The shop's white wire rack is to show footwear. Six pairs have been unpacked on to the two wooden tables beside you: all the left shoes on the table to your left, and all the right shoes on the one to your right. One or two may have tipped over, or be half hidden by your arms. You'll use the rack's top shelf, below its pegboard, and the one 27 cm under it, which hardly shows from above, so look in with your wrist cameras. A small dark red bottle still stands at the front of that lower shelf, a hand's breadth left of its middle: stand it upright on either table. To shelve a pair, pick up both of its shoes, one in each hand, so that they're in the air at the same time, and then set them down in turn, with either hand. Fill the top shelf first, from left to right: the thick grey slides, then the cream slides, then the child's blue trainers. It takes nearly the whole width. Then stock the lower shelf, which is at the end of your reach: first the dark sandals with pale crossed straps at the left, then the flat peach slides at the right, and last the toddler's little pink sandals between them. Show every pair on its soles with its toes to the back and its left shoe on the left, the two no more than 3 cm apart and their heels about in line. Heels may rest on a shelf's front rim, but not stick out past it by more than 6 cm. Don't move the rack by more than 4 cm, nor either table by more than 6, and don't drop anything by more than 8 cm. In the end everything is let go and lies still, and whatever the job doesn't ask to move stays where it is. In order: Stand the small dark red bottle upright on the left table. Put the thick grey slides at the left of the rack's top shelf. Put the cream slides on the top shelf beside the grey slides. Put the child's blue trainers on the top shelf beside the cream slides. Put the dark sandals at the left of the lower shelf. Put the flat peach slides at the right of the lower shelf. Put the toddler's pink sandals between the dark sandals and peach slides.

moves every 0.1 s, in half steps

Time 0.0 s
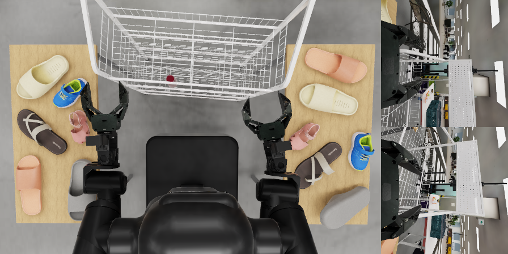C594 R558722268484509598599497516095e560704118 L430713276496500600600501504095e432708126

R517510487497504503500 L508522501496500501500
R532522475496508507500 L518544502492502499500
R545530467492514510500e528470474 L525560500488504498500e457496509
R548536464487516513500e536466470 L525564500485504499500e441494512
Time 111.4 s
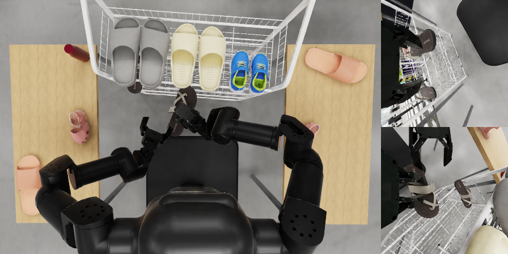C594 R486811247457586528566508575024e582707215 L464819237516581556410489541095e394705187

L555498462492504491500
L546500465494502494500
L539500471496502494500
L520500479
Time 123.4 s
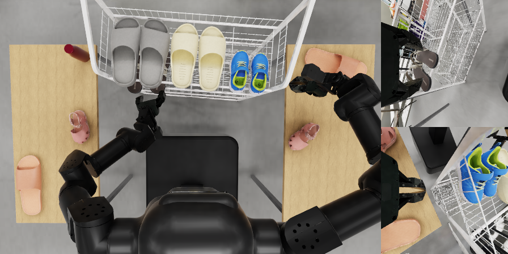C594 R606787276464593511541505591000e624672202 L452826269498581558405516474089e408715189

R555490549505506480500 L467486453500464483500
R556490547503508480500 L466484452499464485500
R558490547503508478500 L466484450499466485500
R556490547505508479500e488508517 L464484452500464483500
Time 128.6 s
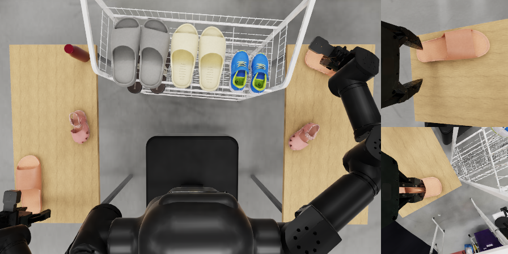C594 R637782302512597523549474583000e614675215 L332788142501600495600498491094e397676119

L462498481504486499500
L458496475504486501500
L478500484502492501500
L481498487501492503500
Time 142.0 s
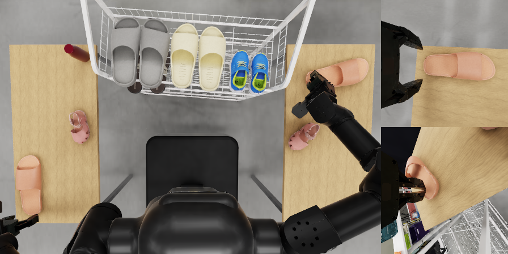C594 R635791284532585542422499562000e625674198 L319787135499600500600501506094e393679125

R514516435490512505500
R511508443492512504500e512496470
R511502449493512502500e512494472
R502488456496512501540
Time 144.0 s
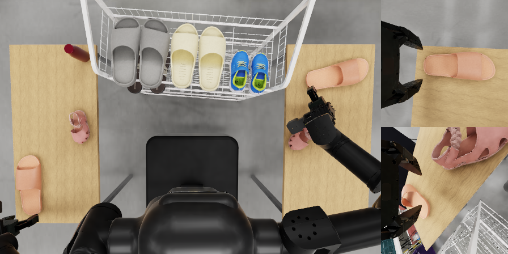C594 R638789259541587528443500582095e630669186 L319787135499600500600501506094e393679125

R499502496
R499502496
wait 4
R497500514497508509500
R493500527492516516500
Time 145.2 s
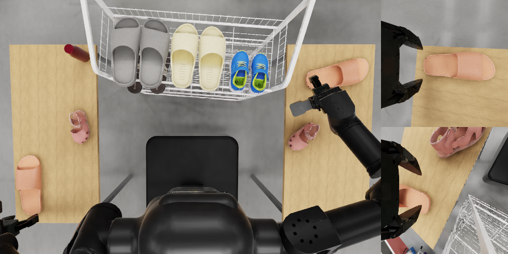C594 R633790267524596512461498592095e627671194 L319787135499600500600501506094e393679125

R492498548493522521500
R495498540494518517500
R495500534495514513500
R502498520498508506500
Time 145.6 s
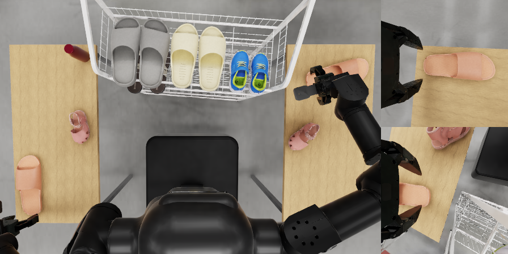C594 R631791273513599505472499596095e623674201 L319787135499600500600501506094e393679125

R500498517499506504500
R494500517497508508500
R493500521499508508500
R496498518498508506500
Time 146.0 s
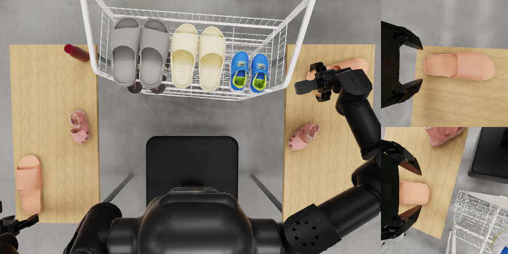C594 R629791275509600503476499597095e622676204 L319787135499600500600501506094e393679125

R497500516497508508500
R494500519499508508500
R502498513499506504500
R499496508
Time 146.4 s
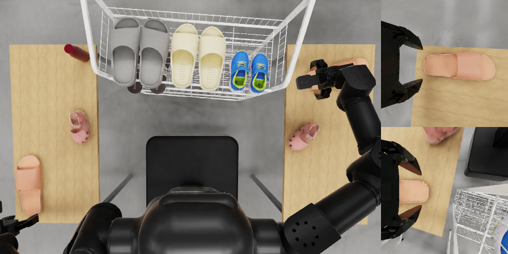C594 R628792278505600501481500598095e619678207 L319787135499600500600501506094e393679125

R500496506
R501498504
R501498504
R499498504
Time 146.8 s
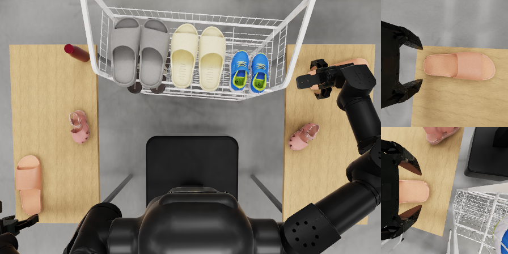C594 R628792278505600500481500598095e619678207 L319787135499600500600501506094e393679125

R499498504
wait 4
R499506502
R501512504 L500502500
R501514503
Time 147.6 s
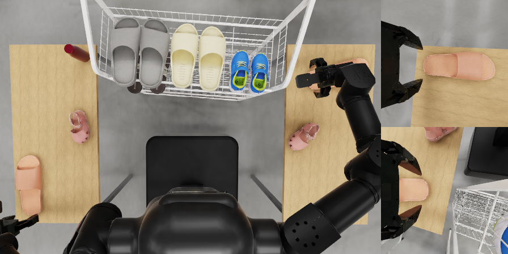C594 R628792279504600501481499598095e618679208 L319787135499600500600500506094e393679125

R503510499 L500502500
R503512497 L500504500
R501516496 L500504500
R502518494 L500504500
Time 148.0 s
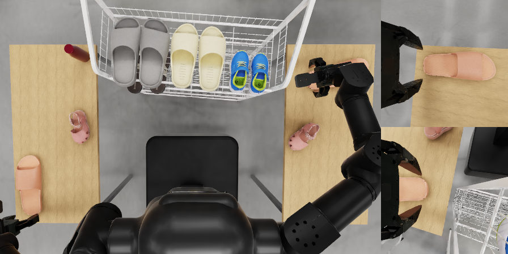C594 R628794280504600501481499598095e616680209 L320788135500600501600500506094e393679125

R503514492
R506514496 L500504500
R508516496499500496500 L500506500
R508516496 L500506500
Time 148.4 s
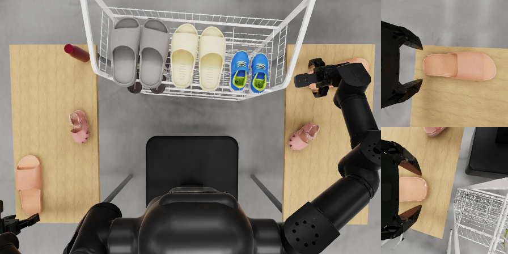C594 R629797280505600502481500598095e615681210 L320789135499600501600500506094e393680125

R502512494 L500504500
R508510496500500494500 L500504500
R514510496501500490500 L500506500
R510510497501500492500 L500506500
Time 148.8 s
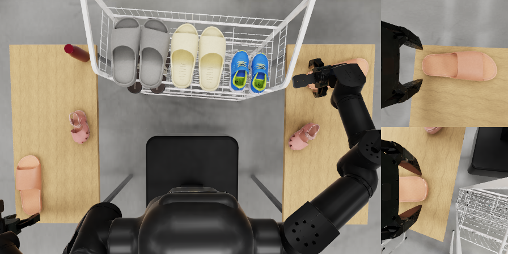C594 R630799280510599502482499598095e614682211 L320790136499600501600500506094e393680126

R508508496 L500504500
R509506499501500492500 L500506500
R515504499502500488500 L500506500
R514504496501498490500 L500506500
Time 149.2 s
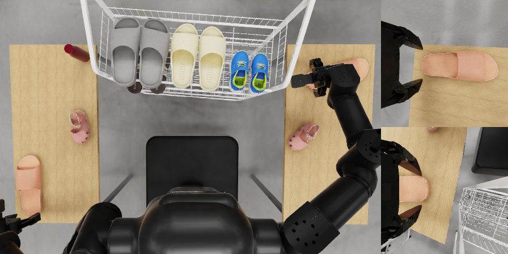C594 R632799281516599504481499598095e614683211 L320791136499600501600500506094e393681126

R515502494500500494500 L500506500
R514502496501500492500 L500506500
R516502497501500490500 L500506500
R514502496499500489500 L500508500
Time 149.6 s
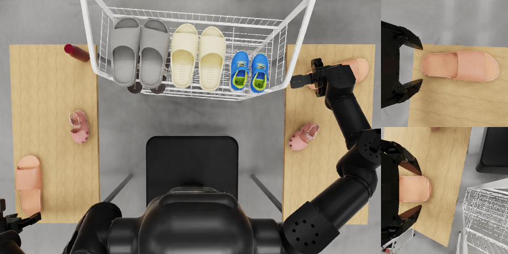C594 R635799281522597505482499598095e614683210 L320792136499600501600501506094e393682127

R514502496501500492500 L500506500
R511502499501500492500 L500506500
R513502498501500490500 L500508500
R513502498502500488500 L500508500
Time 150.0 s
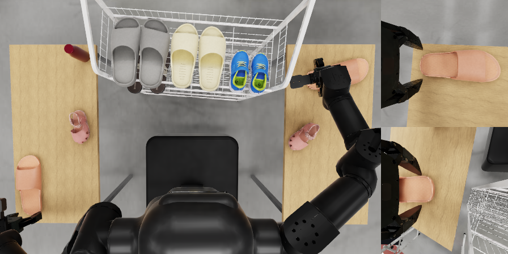C594 R639799282529596506482499598094e614683210 L320793136499600501600500506094e393683128

R508502496501498492500 L500506500
R507502498499498491500 L500506500
R513502498499500489500 L500508500
R513502500501500490500 L500510500
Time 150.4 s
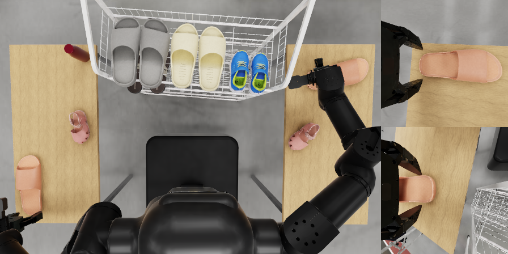C594 R641799282535593507482500598094e613684211 L320795136499600501600501506094e392683129

R513502498501500492500 L498508499
R509504499501500492500 L501508498
R513504500502500488500 L501510498
R516504497502500488500 L500510500
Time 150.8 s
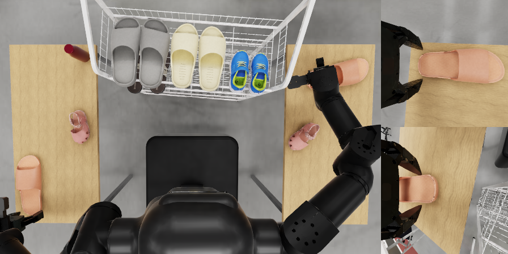C594 R644799283542590508482499598094e612685211 L320796136499600501600500506094e392684130

R508504496500500494500 L500506500
R509504499500500494500 L500508500
R515502499501500490500 L501510498
R514502496501500490500 L501510498
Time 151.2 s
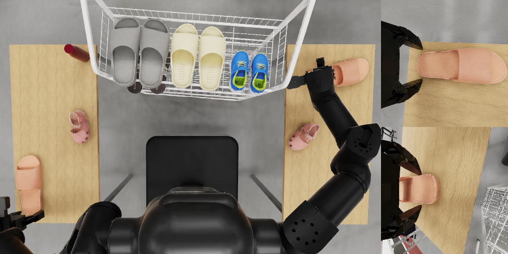C594 R646799283547588509482499598094e611686212 L320798136499600501600501506094e392685131

R506506496 L498508499
R501510496 L498506499
R503508497 L500506500
R502508494 L501506498
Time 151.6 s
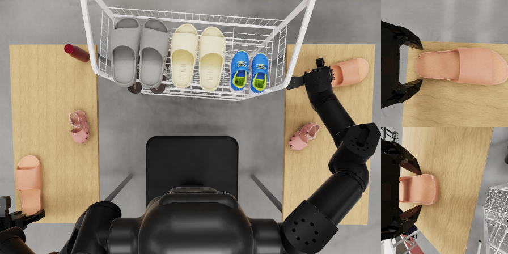C594 R646800283548587510482499598094e610687212 L320799136499600501600501506094e392686132

R499508496 L500506500
R501508496 L500504500
R501506496 L500504500
R502506494 L500506500
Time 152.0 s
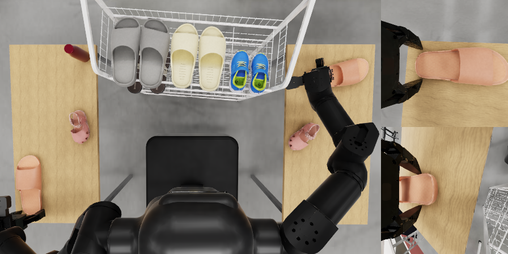C594 R646801283548587510482499598094e609688212 L320800136499600501600500506094e391687133

R501508496 L500508500
R500500500 L500500500
R500500500 L500500500
hold
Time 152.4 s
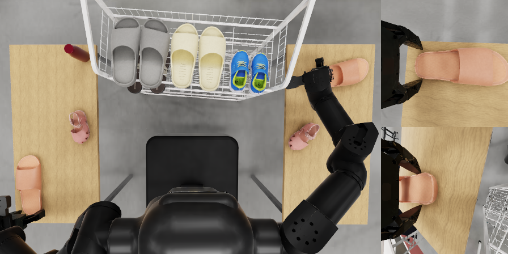C594 R646801284548587509482499598095e609688213 L319800136499600500600501505095e391687133

hold
R502504494
R501506492
R501508492
R500500500
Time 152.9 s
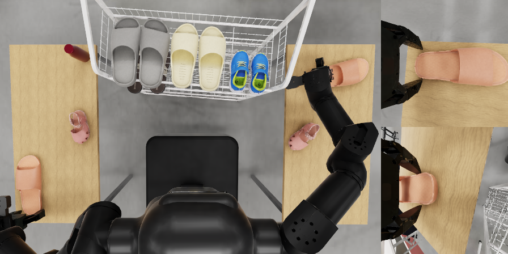C594 R646801284548587510482499598095e609688212 L319800136499600500600501505095e391687133

hold
hold
hold
hold
L502492513
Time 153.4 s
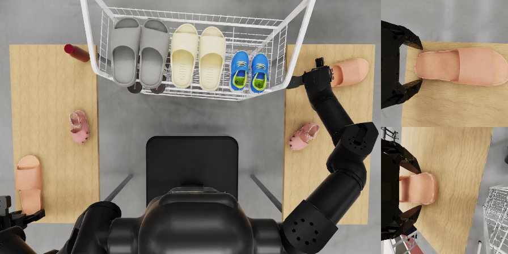C594 R646801284548587509482500598095e609688213 L319800136499600500600501506095e391687133

L504482527
L502486543
L502496549
L500500551
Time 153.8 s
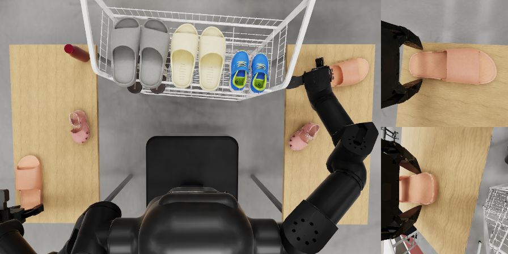C594 R646801284548587509482500598095e609688213 L319798144499600500600501506094e391686133

L500502551
R502492494 L502502539
R501484490 L502502532
R504486495501500498475 L500500517501500498476
